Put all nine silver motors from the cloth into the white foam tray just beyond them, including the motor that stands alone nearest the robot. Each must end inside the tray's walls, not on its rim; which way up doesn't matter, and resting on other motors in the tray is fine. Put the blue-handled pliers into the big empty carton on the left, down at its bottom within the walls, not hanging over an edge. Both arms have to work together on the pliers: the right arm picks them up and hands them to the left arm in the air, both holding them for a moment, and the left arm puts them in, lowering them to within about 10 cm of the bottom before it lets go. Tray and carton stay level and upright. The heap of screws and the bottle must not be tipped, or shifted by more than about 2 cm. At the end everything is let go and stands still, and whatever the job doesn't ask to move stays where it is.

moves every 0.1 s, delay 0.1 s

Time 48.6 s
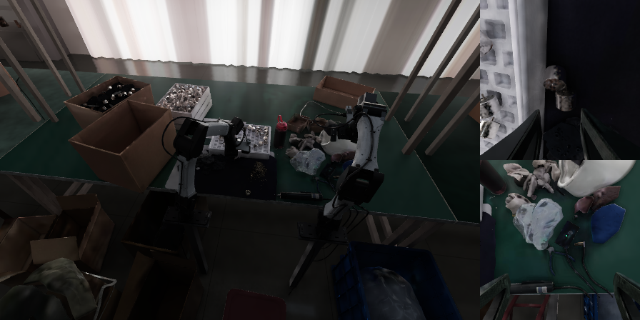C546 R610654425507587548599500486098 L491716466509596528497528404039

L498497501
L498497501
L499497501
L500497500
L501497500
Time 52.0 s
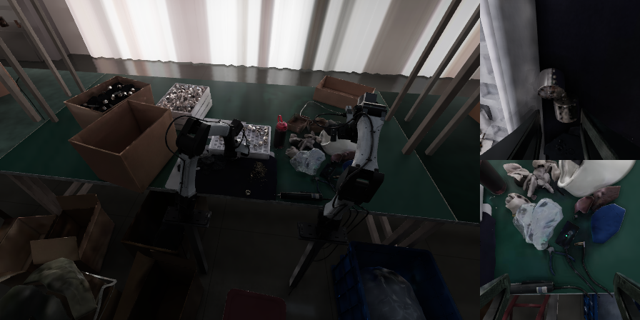C546 R610654425507587548599500486098 L491721467509597524490525404039

L497513497496500500500
L498508498
L499503499
hold
hold
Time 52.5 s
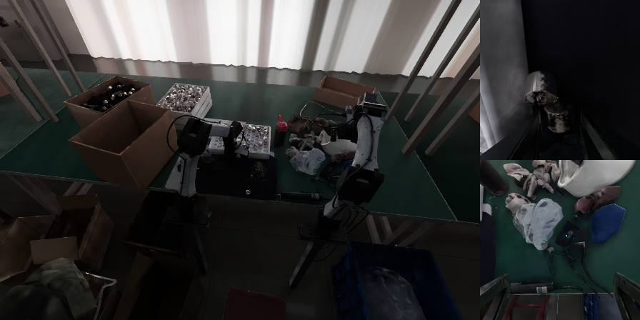C546 R610654425507587548599500486098 L490724466509597521490522403039

hold
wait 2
L500500501500499501462
L500500501500499501462
L500500501500500500477
L500500501500500500477
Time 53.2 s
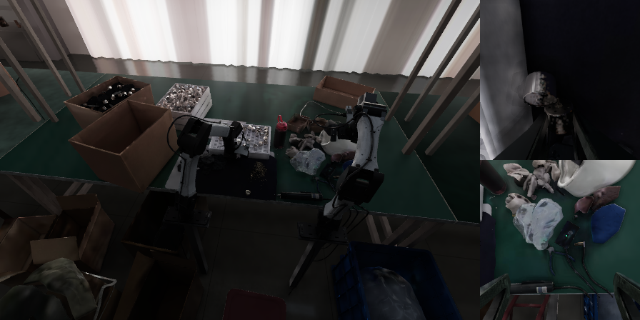C546 R610654425507587548599500486098 L490725466509597520489521403024

L500500501500500500477
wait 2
L504479508504499498490
L508459515507499497490
L508439513508499496490
L508426509509500495490
L515430515508492491490
L525438525507484487490
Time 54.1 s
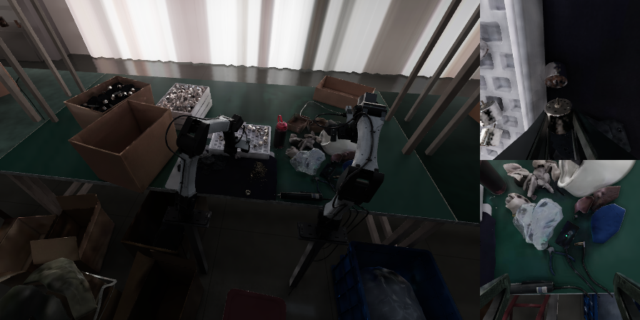C546 R610654425507587548599500486098 L492710468510597521491522403024

L538460539505474481490
L544485546502467478490
L549501552500463475490
L553500557502461473490
L553499555504464474490
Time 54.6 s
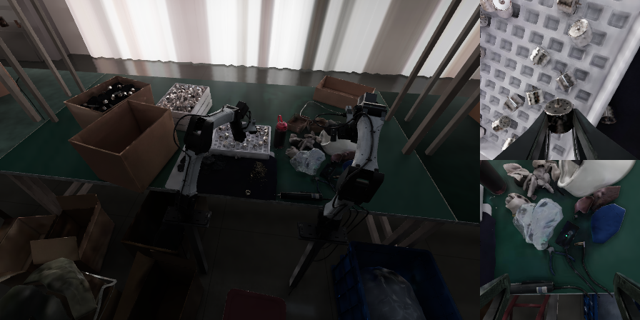C546 R610654425507587548599500486098 L505705487521592533529526408024

L552501550504468475490
L535515530502477482490
L521527515501484488490
L509524503500490494490
L504525496498495498490
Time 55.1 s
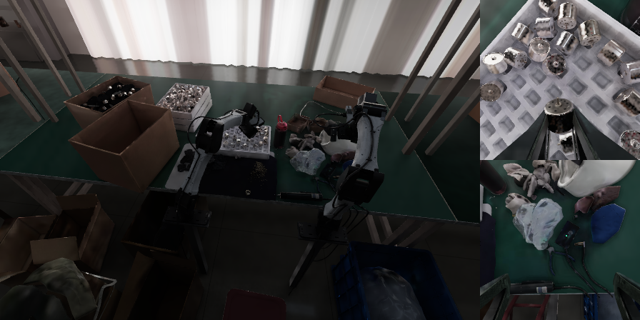C546 R610654425507587548599500486098 L520713504530583546563519425024

L503517494498497500490
L503509495
L504502496500499500524
L504500496501499500524
L504500496501500500519
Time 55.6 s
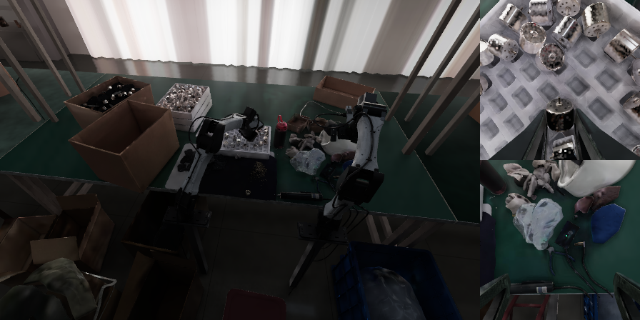C546 R610654425507587548599500486098 L520717504530584545565517426037

L503500495
L503498496
L503495499
L502495499
L502495499
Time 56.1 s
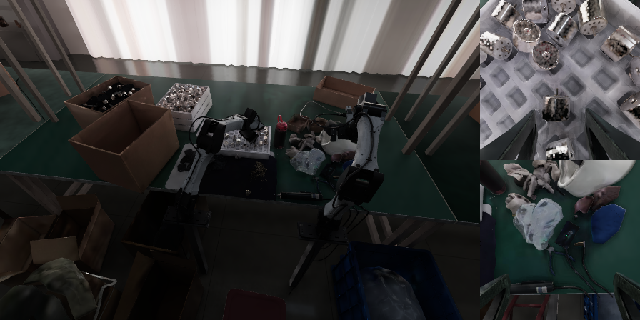C546 R610654425507587548599500486098 L520719503530584545565517426046

L502495499
L501496499
L501496499
L501496499
L501496499
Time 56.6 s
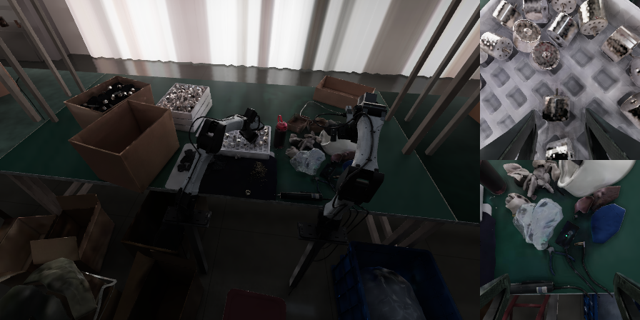C546 R610654425507587548599500486098 L520719503529584546565518426046

L501496500
L500496500
L500496500
L499496501
L499496501
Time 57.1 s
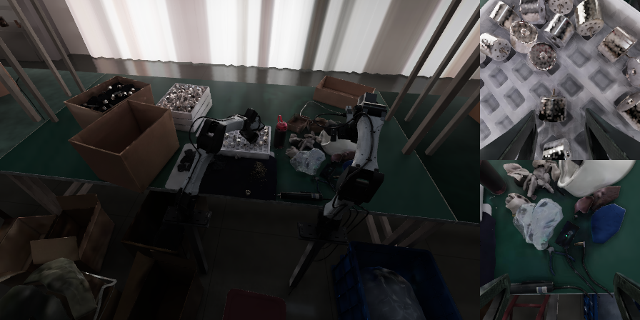C546 R610654425507587548599500486098 L521719502529584546565518426046

L499496501
L499497501
L499497501
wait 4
L503478506503500498500
L506456511505500496500
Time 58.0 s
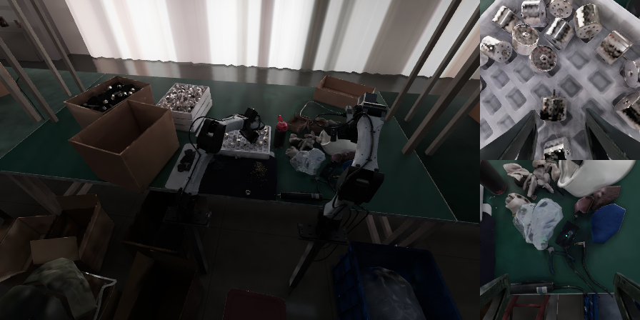C546 R610654425507587548599500486098 L521718502530584545564518426046

L504439506504495495500
L501430500504491495500
L480454470494478497500
L463479446487468499500
L455499432482459500500
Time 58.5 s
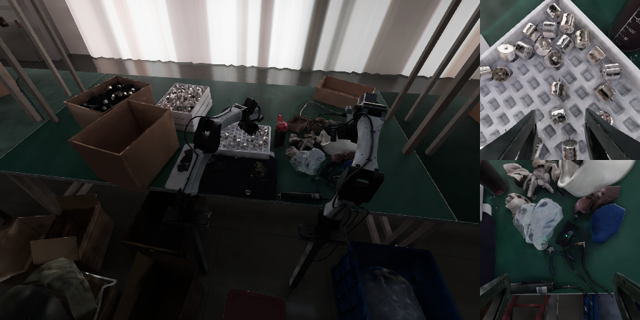C546 R610654425507587548599500486098 L515699493525587542575510435046

L454508432481455500500
L458518443484455500500
L461523450487458499500
L475535474492469500500
L487544494496479501500
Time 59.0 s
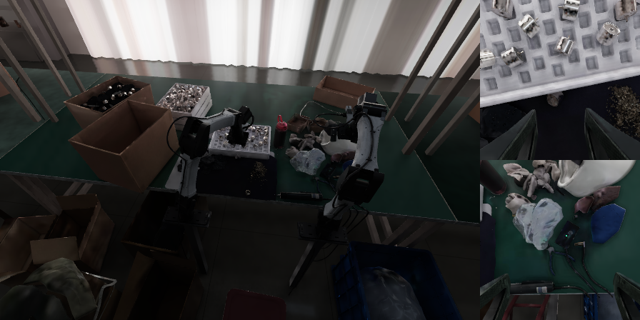C546 R610654425507587548599500486098 L498704467508596528597499477046

L496542507499489502500
L496540507498493504500
L495534505497496505500
L494527503497497505500
L494521502498498505500
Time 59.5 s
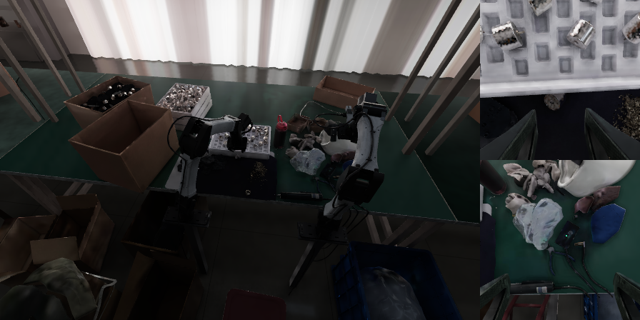C546 R610654425507587548599500486098 L499711468508595529599496485046

L495519503498498505500
L495519502498499505500
L495518503498499505500
L496515502499499504500
L497509502500499503500
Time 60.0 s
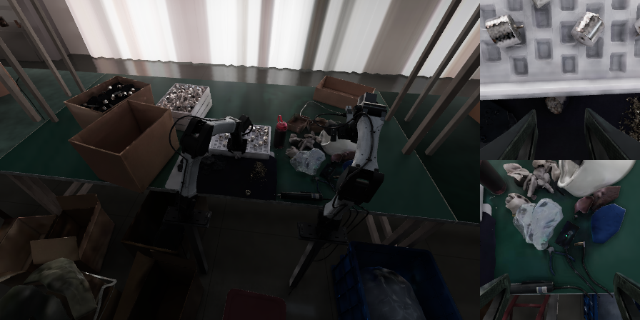C546 R610654425507587548599500486098 L498716468505596527599499486046

L498503501
L499502501
hold
hold
hold
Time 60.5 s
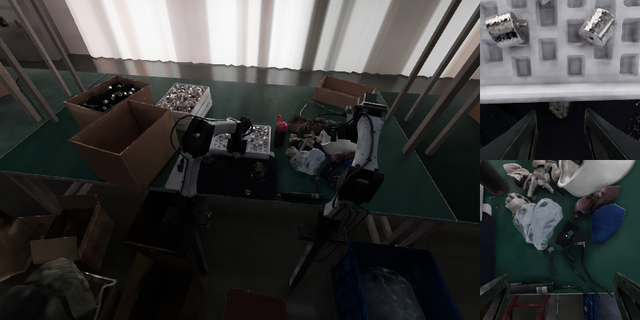C546 R610654425507587548599500486098 L498717469503596528599501486046

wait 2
L501501498503500499500
L502503496506500499500
L500501494506500500500
L501494494507500499500
L503487498507501498500
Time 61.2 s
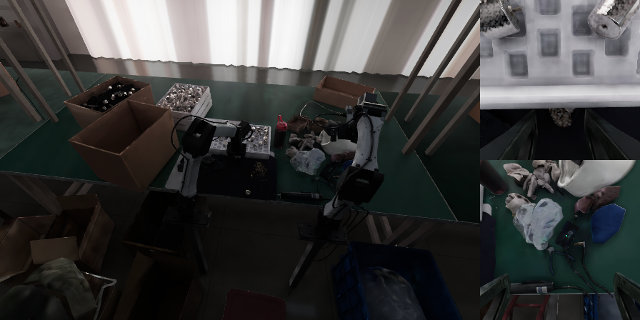C546 R610654425507587548599500486098 L497722468502595530599502487046

L502485500506500498500
L502494501504500498500
L503503500504501498500
L502506500503501499500
L501507499
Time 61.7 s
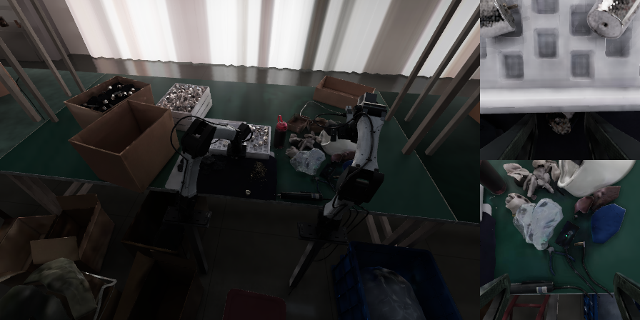C546 R610654425507587548599500486098 L497724469504594535599501487046

L501503499
L501502498
L501501498
L501501498
L501500498
L501500498
L501500499
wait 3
L501500499499501500460
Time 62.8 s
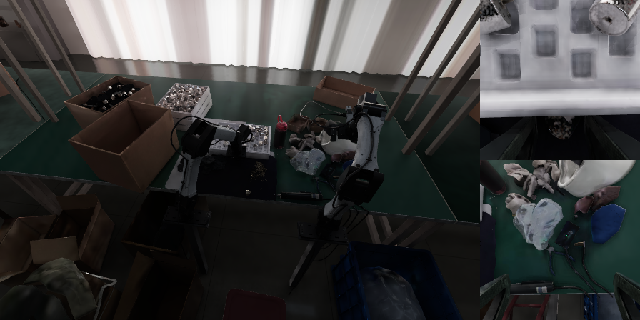C546 R610654425507587548599500486098 L498725469504593536599500487046

L500500499499501500460
L500500500500500500472
L500500500500500500472
L500500499500500500472
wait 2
L503481502501500499490
L505461504503500497490
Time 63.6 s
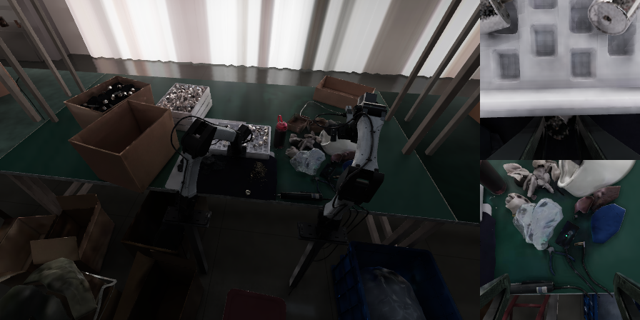C546 R610654425507587548599500486098 L498725468504593536599501487029

L506440503504500496490
L510422505507500494490
L523422522509501490490
L533434536509502487490
L542460550506504486490
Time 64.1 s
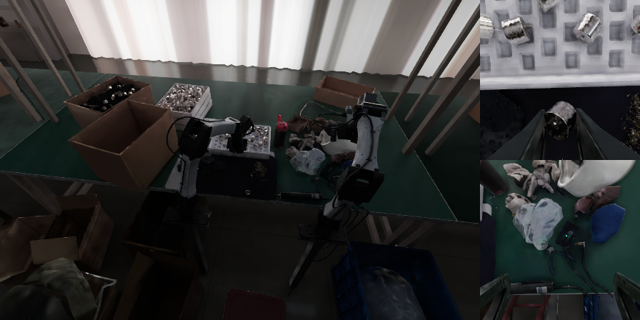C546 R610654425507587548599500486098 L501705470506593537599499486029

L546487556501506486490
L547508556499507487490
L543513555500507487490
L529518538501505489490
L517523523502504491490
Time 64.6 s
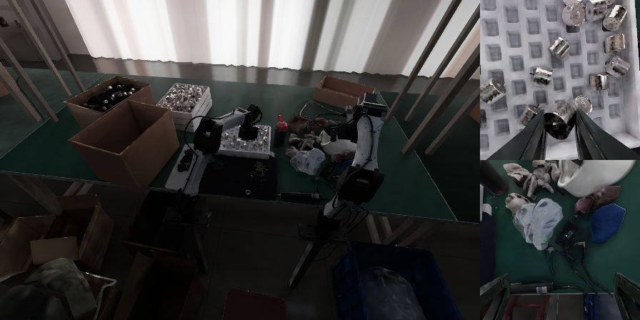C546 R610654425507587548599500486098 L518709489519591537597488479029

L507520511501502494490
L501521504499501497490
L498517502498500498490
L498510503
L498503503499500498514
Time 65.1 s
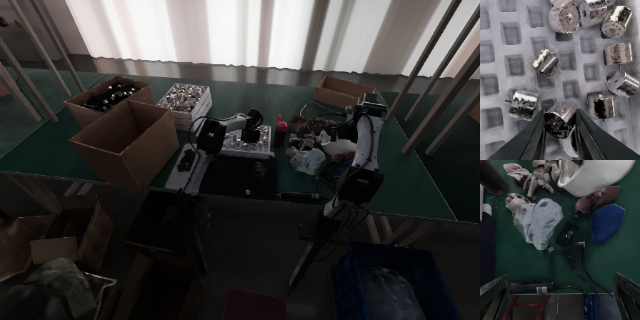C546 R610654425507587548599500486098 L521717493524589538596484477029

L498502503499500498512
L498502503499500498510
L498501503
L498501503
L498502502
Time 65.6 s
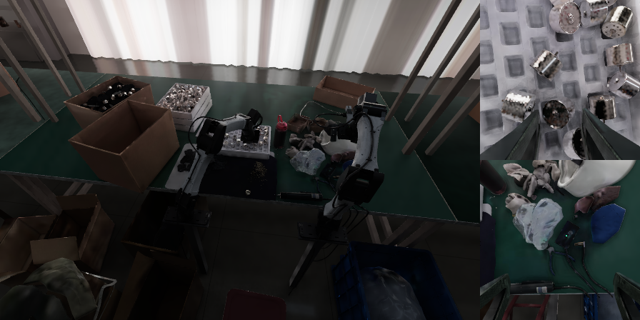C546 R610654425507587548599500486098 L521717493525589538596483477040

L499501501
hold
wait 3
L503481505503500498500
L507461511505500496500
L507444507506500496500
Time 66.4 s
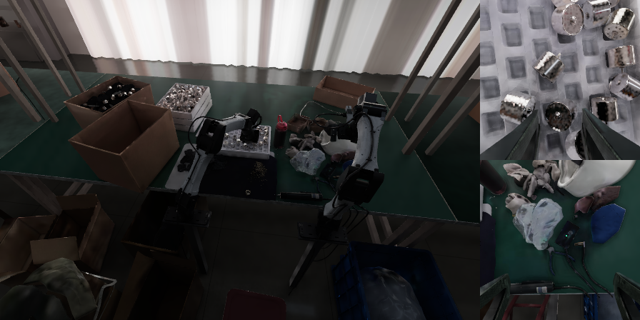C546 R610654425507587548599500486098 L521716493525590537596482477040

L508431503507500496500
L499452468502500501500
L493467438500500504500
L492475420500500505500
L497478420503500504500
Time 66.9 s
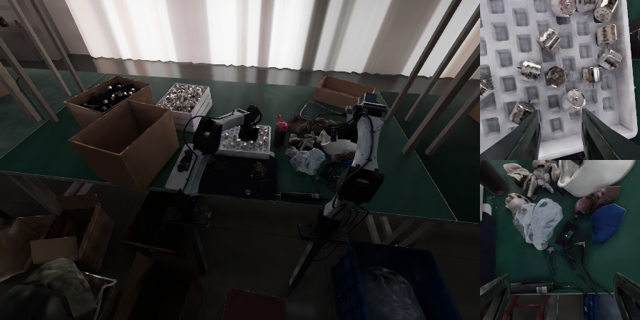C546 R610654425507587548599500486098 L517708478521593531596486476040

L498481426505499503500
L493486429505497503500
L492487430506496503500
L493487431506496503500
L493488431506495503500
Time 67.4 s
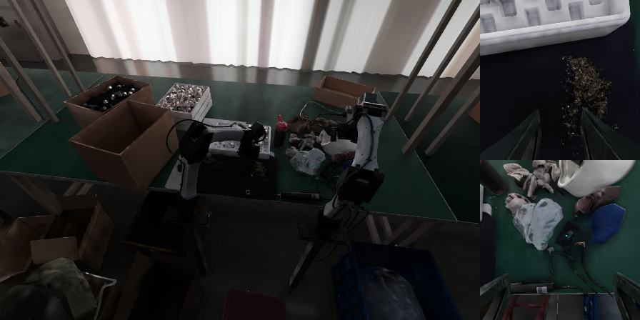C546 R610654425507587548599500486098 L515709444515594530595494471040

L492490432506495503500
L490495435505494502500
L490499440506493501500
L491505452505493500500
L492508462505493499500
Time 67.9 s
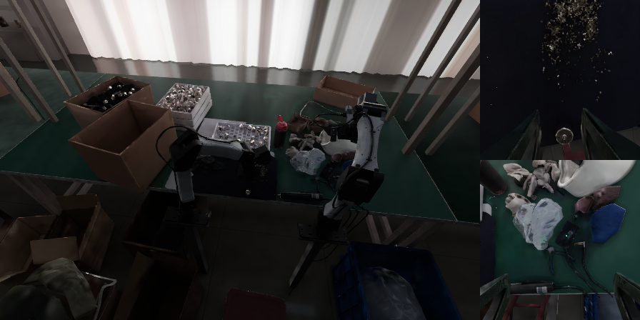C546 R610654425507587548599500486098 L512713415509595531595501469040

L493507476505493498500
L497503484505494497500
L500496494505495496500
L501492499505496496500
L501490502505497496500
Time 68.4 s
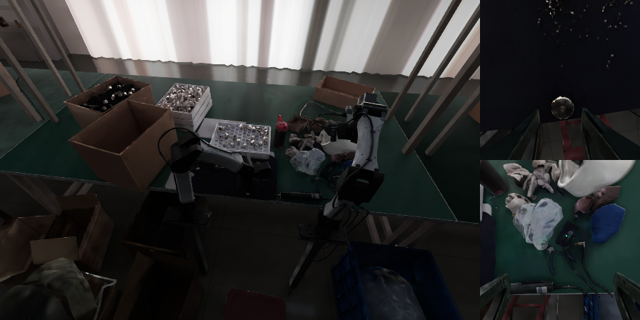C546 R610654425507587548599500486098 L510719407506595531596503472040

L502489502505498496500
L502489502505498496500
L502489502504499496500
L501490502504499497500
L501494502502499498500
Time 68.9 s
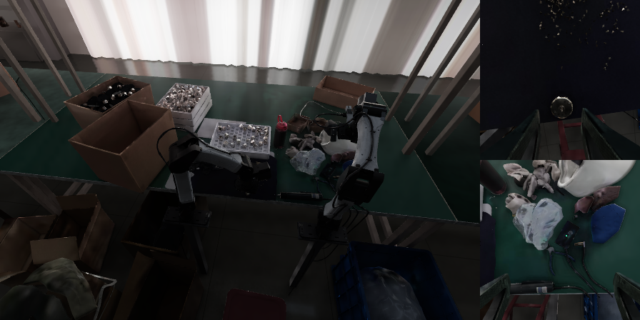C546 R610654425507587548599500486098 L510717407508594534597501474040

L500498500
hold
hold
hold
L500510498
L499521496
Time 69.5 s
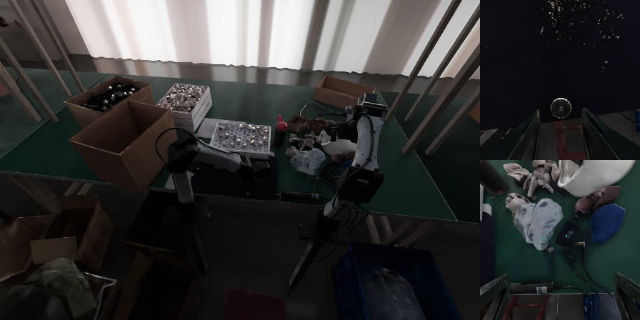C546 R610654425507587548599500486098 L511717407509593536597500475040

L498524496
L497524498500500503500
L498518500500500504500
L497513500499500504500
L498509500
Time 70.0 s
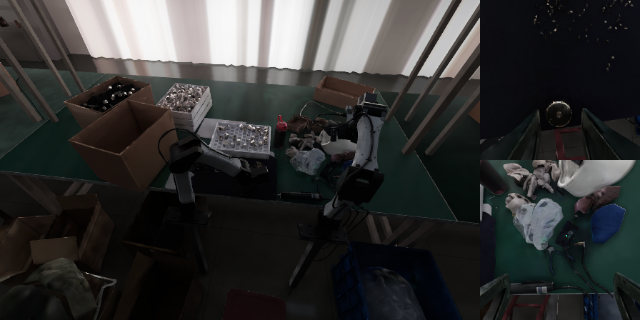C546 R610654425507587548599500486098 L511722407510593536597499475040

L498508500
L498508500
L498508500
L498506500499500502460
L499504500500500501460
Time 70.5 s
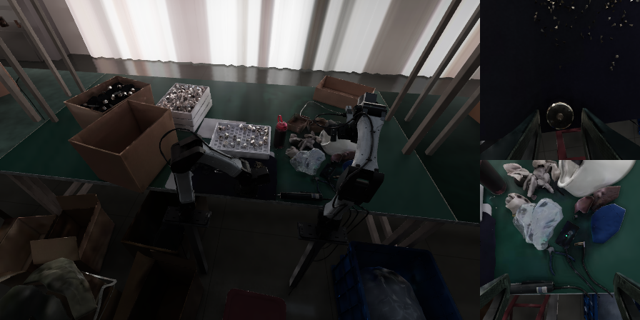C546 R610654425507587548599500486098 L510724407509593536597501475023

L500502500500500500478
L499502500500500501478
L499502500499500501478
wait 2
L509481503501500496490
L518461507501500492490
L521443529502501491490
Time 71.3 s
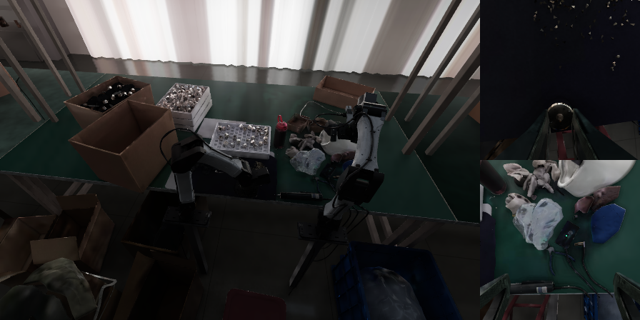C546 R610654425507587548599500486098 L510723407507593536597502475023

L523430551502501490490
L519433568502502492490
L516442571501505494490
L514463570498507498490
L513480568496509501490
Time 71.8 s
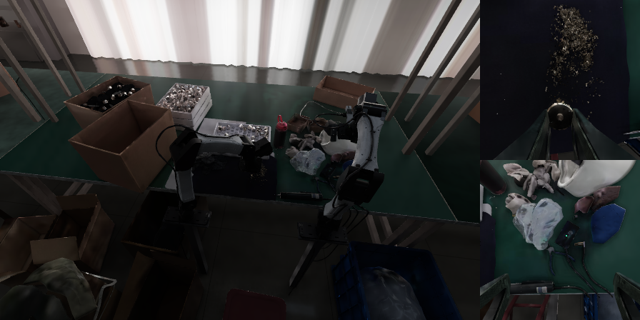C546 R610654425507587548599500486098 L515704430511592537598496480023

L519489570496509498490
L524489573497510494490
L527488576498509491490
L528487576498509491490
L527493571498509491490
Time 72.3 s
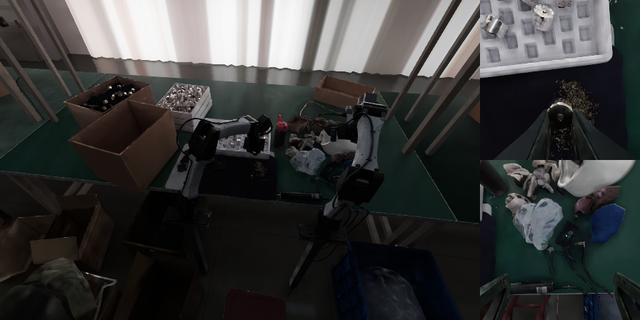C546 R610654425507587548599500486098 L522704462513594531597494477023

L527498566499508491490
L519512542499507492490
L513522522500506493490
L510518507501505494490
L505516500500504496490
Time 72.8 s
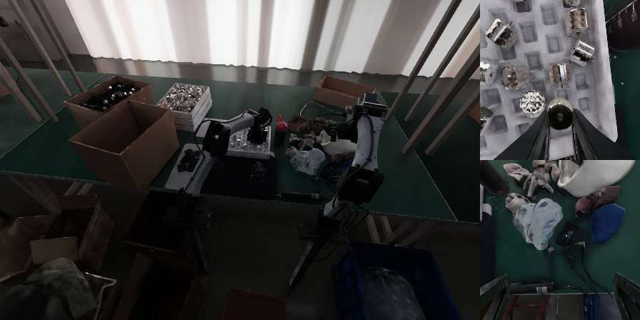C546 R610654425507587548599500486098 L530714483521594529595487472023

L502509498499502498490
hold
L502497500500502498522
L502497500500502498522
L501497500500502498517
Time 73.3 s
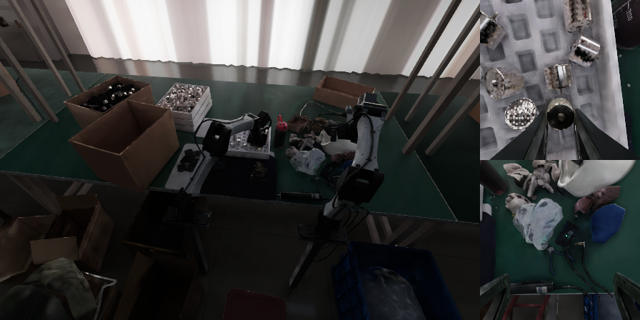C546 R610654425507587548599500486098 L530717483521594528595487471044

L501495500
L501494501
L500494502
L500494502
L500494502
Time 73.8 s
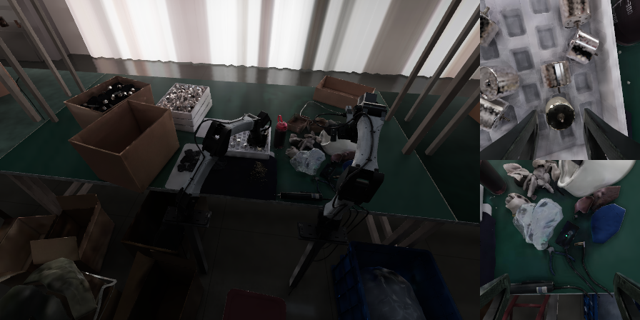C546 R610654425507587548599500486098 L530718482523594527594486469044

L500494501
L501494501
L501494501
L501494501
L501495501
L501495501
L501495501
L501495501
L501495500
L501495501
L500496500
L500498500
L500499500
